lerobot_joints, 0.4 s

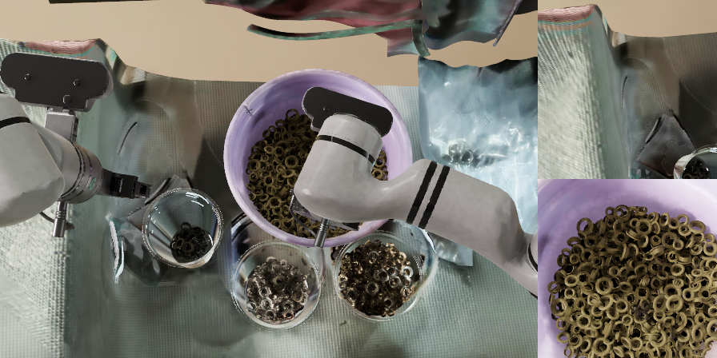R joints 67 107 -130 -68 -124 -85 263, 348 -71 128, 9 -3 -100, -35 -94 0, 22. L joints -55 -73 120 100 108 90 -232, 364 189 252, 20 -3 -98, -17 -99 0, 64. Camera 113 12 1063, 30 -1 -95, -4 -100 0
{"right_j1.pos": 66.9, "right_j2.pos": 107.1, "right_j3.pos": -130.0, "right_j4.pos": -67.8, "right_j5.pos": -123.9, "right_j6.pos": -85.4, "right_j7.pos": 262.5, "right_grip.pos": 35, "left_j1.pos": -54.9, "left_j2.pos": -72.6, "left_j3.pos": 119.9, "left_j4.pos": 100.0, "left_j5.pos": 108.4, "left_j6.pos": 90.0, "left_j7.pos": -231.9, "left_grip.pos": 100}

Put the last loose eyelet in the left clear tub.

{"right_j1.pos": 66.3, "right_j2.pos": 107.4, "right_j3.pos": -130.1, "right_j4.pos": -64.6, "right_j5.pos": -124.1, "right_j6.pos": -83.3, "right_j7.pos": 260.3, "right_grip.pos": 34, "left_j1.pos": -54.9, "left_j2.pos": -72.6, "left_j3.pos": 119.9, "left_j4.pos": 100.0, "left_j5.pos": 108.4, "left_j6.pos": 90.0, "left_j7.pos": -231.9, "left_grip.pos": 100}
